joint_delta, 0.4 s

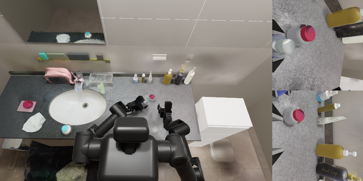R joints 25 -26 -6 -147 -45 54 -30, 382 -241 139, 84 3 -54, 3 -100 0, 51. L joints -17 15 -44 -105 5 45 -20, 431 -107 57, 43 -72 -55, -87 -48 -6, 35. Camera -96 -19 1235, 48 0 -87, 3 -100 2

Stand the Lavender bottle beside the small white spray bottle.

R500500500500500500500499 L390424659721601484711488
